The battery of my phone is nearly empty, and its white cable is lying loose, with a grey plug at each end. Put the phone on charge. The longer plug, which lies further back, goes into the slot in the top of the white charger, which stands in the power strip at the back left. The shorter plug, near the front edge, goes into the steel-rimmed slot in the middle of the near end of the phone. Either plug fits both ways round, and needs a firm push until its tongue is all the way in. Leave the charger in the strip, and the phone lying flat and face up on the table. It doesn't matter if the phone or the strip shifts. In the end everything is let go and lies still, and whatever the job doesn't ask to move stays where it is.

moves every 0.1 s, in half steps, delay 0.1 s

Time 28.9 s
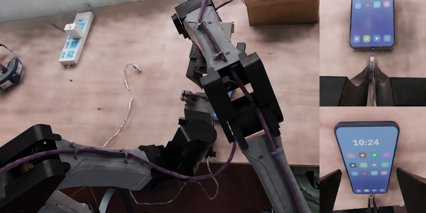C554 R472675366504600507595498469086 L463674337522553582594510468008

R502516498
R500516502
R499510506
R498504509
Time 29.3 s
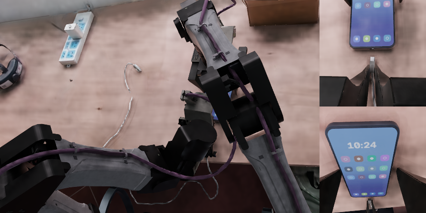C554 R472678365504600505595497469086 L463674337522553582594510468008

R498500509
R498500509
R497500507
R498500509
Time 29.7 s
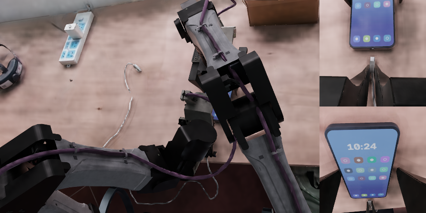C554 R472678365504600505595497469086 L463674337522553582594510468008

R497500507
R497500507
hold
hold
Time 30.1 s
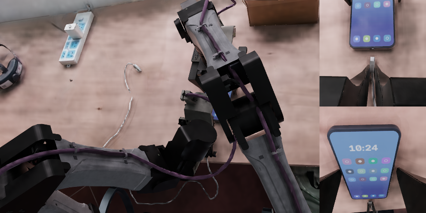C554 R472678366504600506595498469086 L463674337522553582594510468008

hold
R498498502502498500460
R498498502502498500460
R498498500500500500460
R498498500500500500460
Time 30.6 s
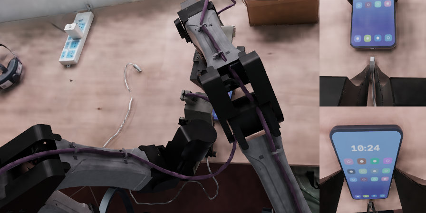C554 R472678366504600506595498470077 L463674337522553582594510468008

R498498500500500500460
hold
R498496500
R498492502
R498492502
R499496504
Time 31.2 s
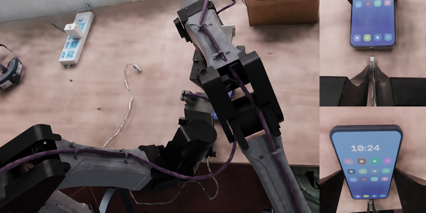C554 R472677367504600507595499470077 L463674337522553582594510468008

hold
hold
L500496500506498501493
L498494500514496499493
L494498501513496502493
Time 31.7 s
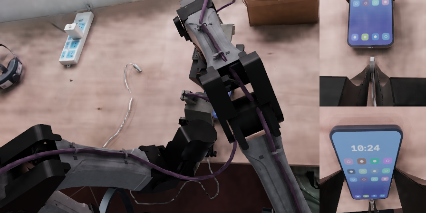C554 R472676367504600508595499470077 L466672337525550583594508467008

R500504498 L479508498506494509493
R500506498 L475512499502496510493
R500506498 L479510498502496510493
R500506498 L479512498500498508493
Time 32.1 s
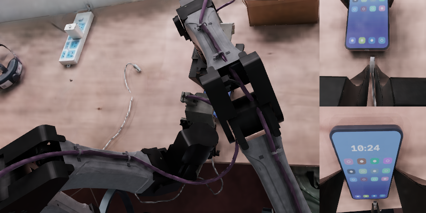C554 R472676367504600508595499470077 L465672337524548585595508469008

R500508498 L481512498500498508493
R502510498 L483510497500498508493
R501508496 L488506500
R501508496 L492504500
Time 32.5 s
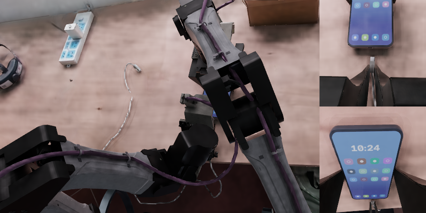C554 R472676367504600508595499470077 L464673337521548585595511470008

R501508496 L496502501
R501508496
R501508496
R501508496
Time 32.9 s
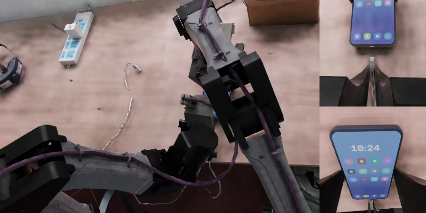C554 R472676367504600508595499470077 L463673337521549585595512470008

R501506496
R501506496
R501506496
hold
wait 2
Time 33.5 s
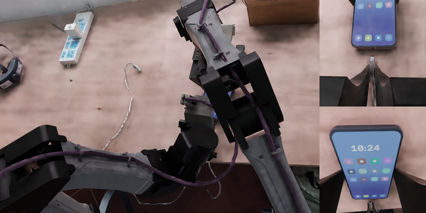C554 R472677366504600507595498470077 L463673337521549585595512470008

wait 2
L502500500
L502500502502500498493
L503500505
L504500509
L504500511
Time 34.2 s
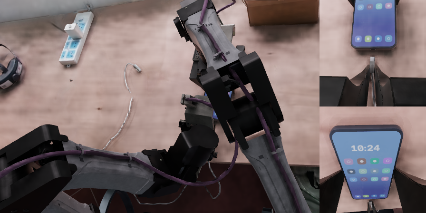C554 R472677366504600506595498470077 L463674337521548585595512470008

L509498513
R496498499 L510494518
R493500495498498500490 L513490522501498496493
R493500493 L514488520500498490493
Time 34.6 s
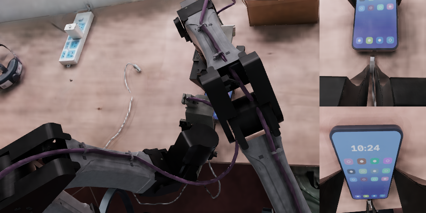C554 R472677366504600506595498469077 L463674338521548585594513470008

R491498494498498502490 L512486520502498487493
R490500492 L510486520501498484493
R490500490497498505490 L508484519499498484493
R490498490 L507484515501496485493
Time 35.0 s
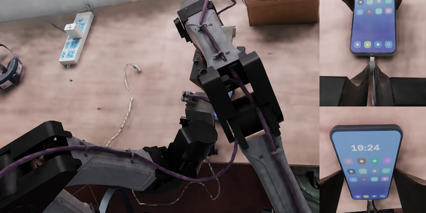C554 R472678366504600506595498469077 L464674340522549584595510469008

R490498490 L506484511502496487493
R490498492 L506484511502496491493
R490498492 L506484511503496495493
R490498492 L506484511503496495493
R491498494 L506484511505496493493
R490498492 L506484511505496493493
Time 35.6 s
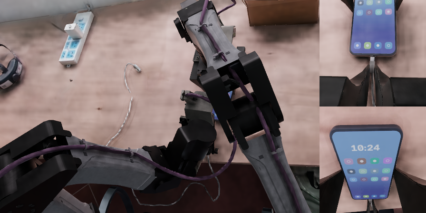C554 R472678366504600506595498469077 L464674340523549584595510469008

R491498494 L506484511503496495493
R491498496 L506484511503496495493
R491498496 L506484511503496493493
R491498496 L506484511503496493493
R493498497 L506486511503498495493
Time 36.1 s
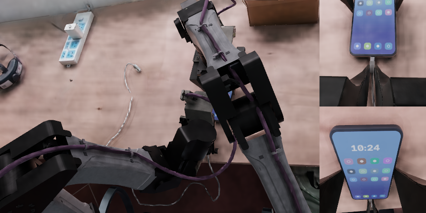C554 R472678365503600505595498469077 L464674340522549584595509469008

R493498497 L506486511503498495493
R493498497 L506486509503498495493
R493498497 L506486509503498495493
R495498497 L506486509503498495493
R487500488495498503490 L507482515505496495493
R480502482493496505490 L510476520507496496493
R472506473489494506490 L512470528509494494493
R464508462484494509490 L513464534513492491493
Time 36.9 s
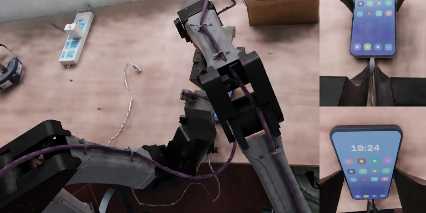C554 R472678365503600505595499469077 L464674340522549584595509470008

R462508461484494511490 L513462534513490491493
R461508459482494512490 L511462535513490491493
R461508457482494512490 L511462535513490491493
R464510462484494509490 L510464531513492491493
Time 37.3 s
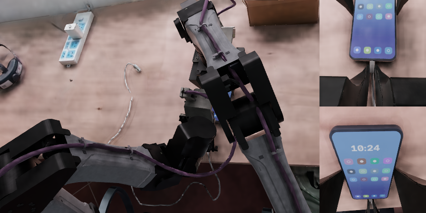C554 R471678365503600505595499470077 L464674341522549584595509470008

R464510462484494509490 L512464530513492491493
R464510462484494509490 L510464531513492491493
R464510462484494509490 L510464531513492491493
R464510462484494509490 L512464530513492491493
R464510462484494509490 L510466531513492491493
R464510462484494509490 L510464531513492491493
R483506485493496504490 L510482518507496496493
R501504506504500499490 L507500507504500499493
R512500518507502495490 L506506501500502502493
R523496526511502492490 L505512493499506504493
R522494526511502492514 L505510493499506504515
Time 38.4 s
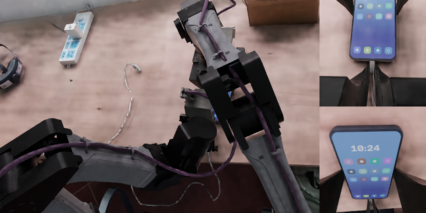C554 R471678365503600505595499470077 L464674341522549585595509471008

R521494524511502492511 L505510493499506504515
R523494522511504492510 L503510493499506504512
R523494522509504492500 L495520487495506507500
R521494522509504492500 L495522485496506509500
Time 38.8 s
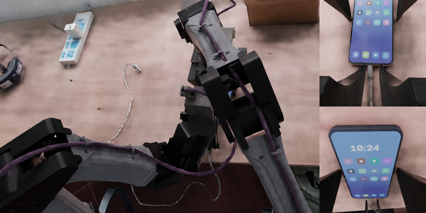C554 R471678365503600505595499470086 L466673342522547585595507471021

R521492524511504492500 L495522485496506509500
R516494519509504494500 L494520489495506507500
R511496512507502495500 L495514493497504505500
R509468513505502495500 L495484487
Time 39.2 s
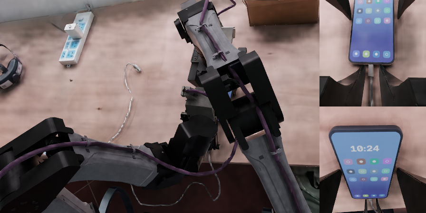C554 R472678365503600506595499470086 L465673342522548585595509470021

R509440513 L494456479
R500398533527490503488 L461424510496492499500
R492390551548480507488 L436402545498482492500
R497390527562468506476 L407402574498474488500
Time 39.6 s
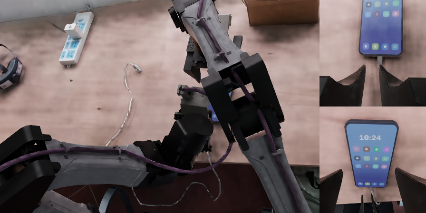C554 R471666370500598517596505473075 L456667342515553584596514474021

R500378512576460505483 L388414581496472489500
R510390469579458499475 L387422588487466488500
R517416442578458493484 L396422594481460487500
R517456419573462486477 L431422616478446482500
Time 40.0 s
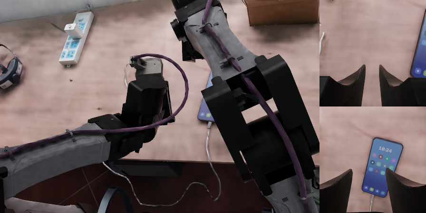C554 R469646372485576564598519500043 L433656357493560580599514498021

R512480414572464482486 L457430633475434478500
R484500422573468477484 L479468641475422478500
R461508434575470477491 L485490642482412481500
R410524459567472479494 L477518631491406487500
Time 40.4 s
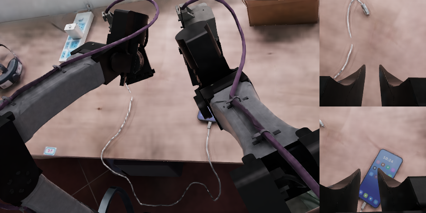C554 R464639361471534589596509527021 L425649379467576557593517532021

R380540479557474481500 L465534623499400496500
R376552482546482485500 L452556595508416500500
R396572470536488485500 L448572580517432503500
R437564468522496487500 L457560541515458503500
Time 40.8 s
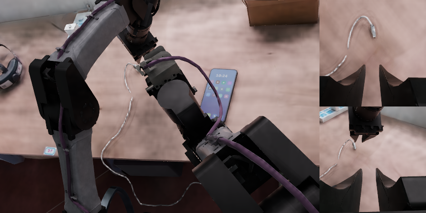C554 R441638357456500590590495544021 L418660395447578533572521566021

R462550475515500491500 L468542525513476504500
R492538489505506493500 L484518511511488502500
R504536497498506492500 L487512498503492504500
R510534500496506493500 L491508494501494504500
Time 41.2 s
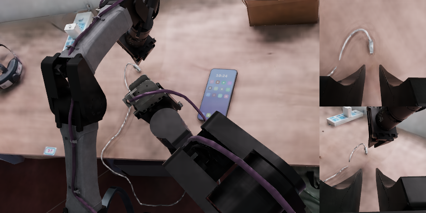C554 R435641353454493588588489546021 L415664399444576532566518573021

R510532500497506495500 L491506496500494502500
R508532500495506495500 L491506494500494502500
R508534500493504495500 L491508494500494502500
R506526499495504497500 L493508493
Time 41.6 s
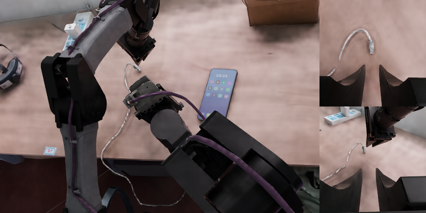C554 R436642354455494589589488544021 L414665398443576532565518573021

R504516499 L495504497
R502508500
hold
hold
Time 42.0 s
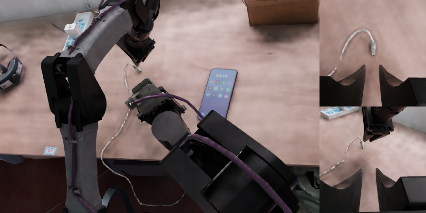C554 R436645354456496590589488543021 L414665398442575531564518575021

hold
hold
hold
L491510506494496499500
L484518513487492498500
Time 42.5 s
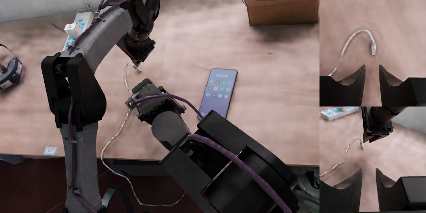C554 R436644353456495590589488543021 L413665398442576530564520575021

L482526524489492498500
L485530527497494495500
L490526522501498494500
L494520520503500493500
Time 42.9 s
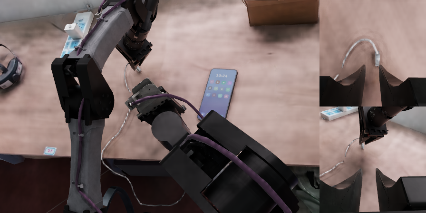C554 R436644353456495590589488543021 L408671399439576521559526576021

L495518517503502493500
L494524511499504494500
L495526503495504495500
L498522500495504497500
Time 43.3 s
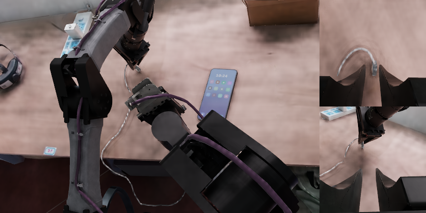C554 R436644353456495590589488543021 L406672402440576523559523578021

L502516502495506497500
L506514499495506497500
L508510500495506497500
L508510498495504497500
